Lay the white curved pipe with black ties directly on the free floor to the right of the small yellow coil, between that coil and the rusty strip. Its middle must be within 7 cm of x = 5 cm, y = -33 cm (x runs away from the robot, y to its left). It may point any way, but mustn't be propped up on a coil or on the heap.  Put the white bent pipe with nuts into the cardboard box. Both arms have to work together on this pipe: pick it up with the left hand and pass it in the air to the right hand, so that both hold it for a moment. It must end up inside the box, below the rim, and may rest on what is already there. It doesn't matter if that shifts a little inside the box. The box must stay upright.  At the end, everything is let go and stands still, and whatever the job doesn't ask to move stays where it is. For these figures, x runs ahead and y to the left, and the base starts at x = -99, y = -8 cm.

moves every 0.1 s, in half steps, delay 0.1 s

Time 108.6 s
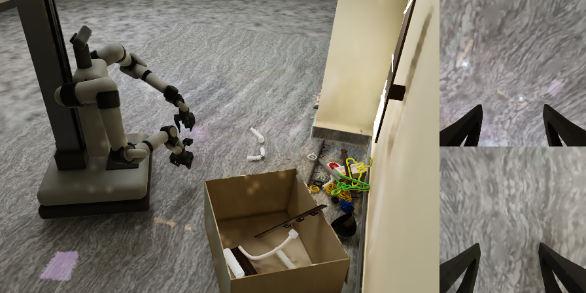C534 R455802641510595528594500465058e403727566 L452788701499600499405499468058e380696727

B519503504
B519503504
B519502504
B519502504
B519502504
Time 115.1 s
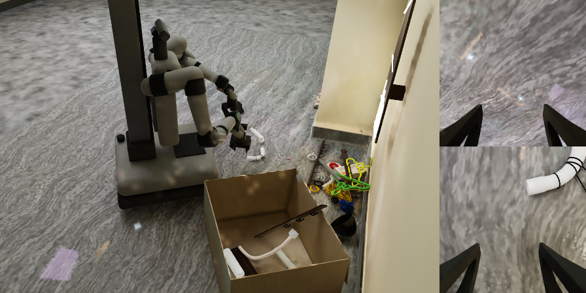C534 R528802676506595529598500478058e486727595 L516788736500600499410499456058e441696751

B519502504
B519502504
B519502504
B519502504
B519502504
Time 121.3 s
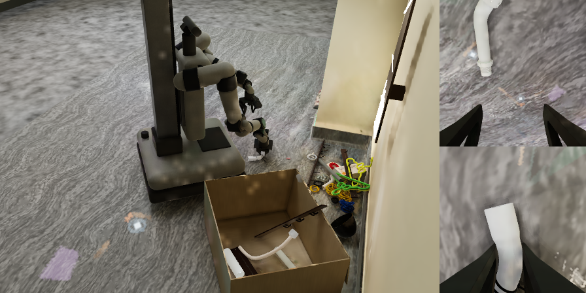C534 R560826702504596529599501483023e518730629 L541788752500600499413499451058e465696763

R503486499 L499514510
R502468501 L498526518
R503432490501506498490 L497546535503500499500
R512406476501512498490 L492562539
R526416443499526497490 L491560529
R530440417497540497490 L495550524
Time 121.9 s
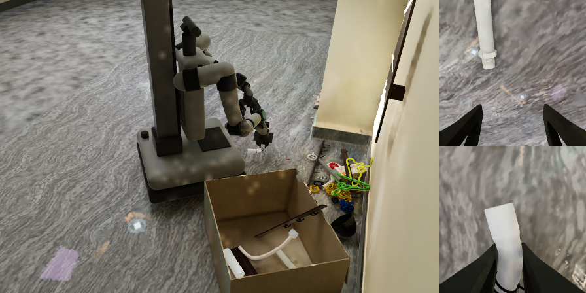C534 R560811700506595530597502477023e517731622 L539796760500600500413500451058e465699762

R527472401496548499490 L502532513
R509494404497546501490 L501522509
R507498410499546502490 L502514501
R513494412499546502490 L502510501
R514490414499546502490 L503506497
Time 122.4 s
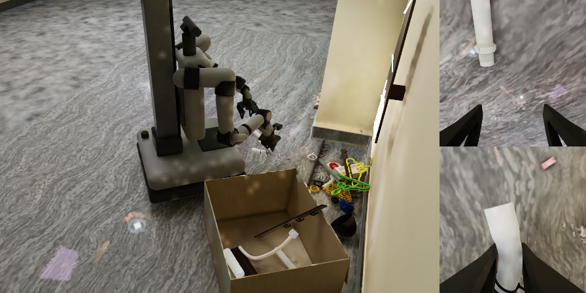C534 R569803677518595524579500439023e506737612 L539801763499600500413500451058e465702761

R514490416497546501490 L503506497
R513488424500546500490 L503506499
R515488427502546501490 L503506499
R512490435502540501490 L500506500
R512490443500536500490
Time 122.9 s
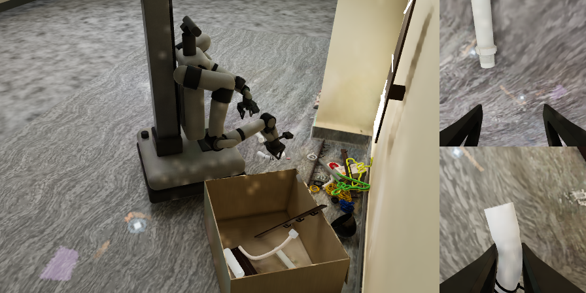C534 R575799653527595513545500411023e494744615 L539802763500600500413500451058e465702761

R510492455500528500490
R509494463500522500490
R506496475500516500490
R503496482498510499490
R500498492
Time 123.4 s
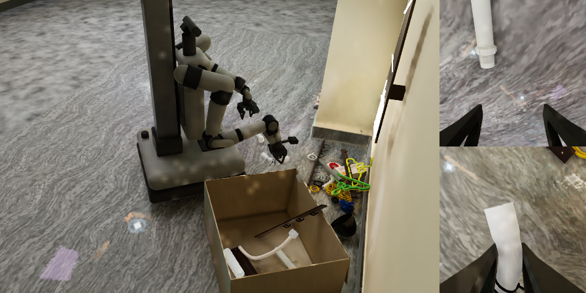C534 R577798645528595510530501404023e490745620 L539802763500600500413500451058e465702761

R500500494
R499500496
R500500494
hold
hold
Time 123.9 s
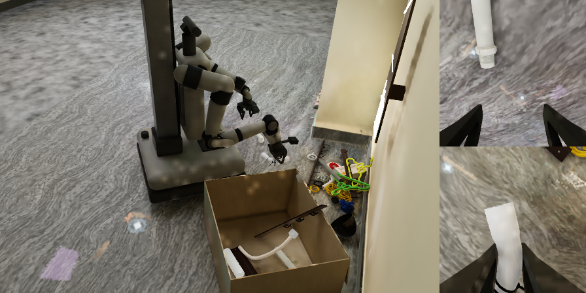C534 R577797644528595509529501404023e490745620 L539802763500600500413500451058e465702761

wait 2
B504496500
B508493500
B511489500
B513486500
B513485500
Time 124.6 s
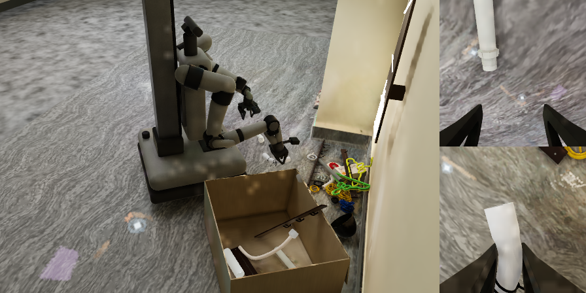C534 R579797643528595509528500404023e492745619 L541802762500600500413500451058e468702760

B513485500
B512485500
B512486500
B512486500
B513486500
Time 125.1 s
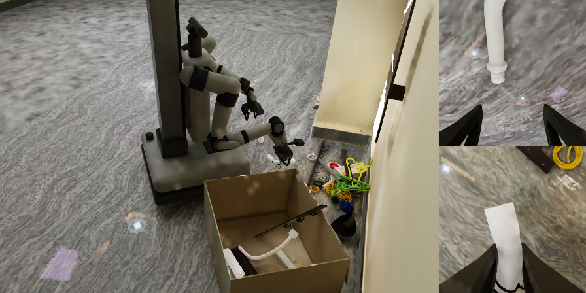C534 R584797640528595509528500404023e498745616 L547802758500600500413500451058e473702756

B513485500
B513485500
B513485500
B513485500
B513485500
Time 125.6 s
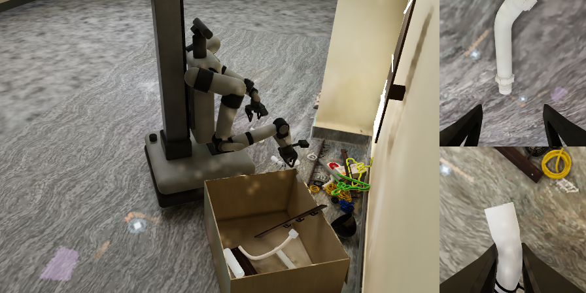C534 R589797637528595509528500404023e502745613 L551802756500600500413500451058e477702753

B509489500
B506493500
hold
hold
hold
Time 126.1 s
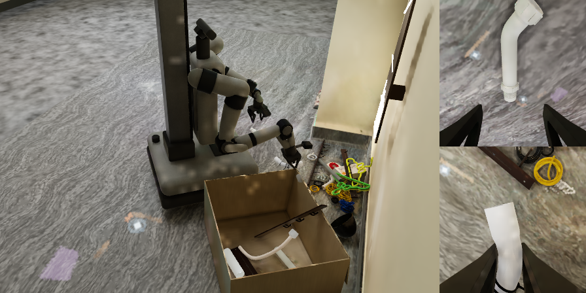C534 R592797634528595509528500404023e506745610 L555802753500600500413500451058e481703751

hold
R509506490 L499514502
R519512479500502500490 L501526504
R540524452502504501490 L498550508
R560528435503504499490 L496566507
R571530422500506500490 L493562502
R571530426503504499490 L496550499496500501500
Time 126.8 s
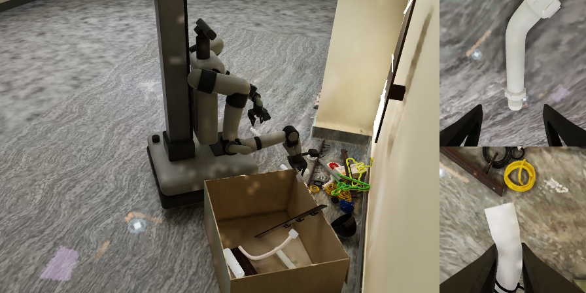C534 R600803622528596506524499403023e512743606 L555811756500600501413501451058e483708748

R567526435503504499490 L500532500
R559522439 L499522502
R547516458503502499490 L499514497
R539512462 L499508497
R526510477 L497504501
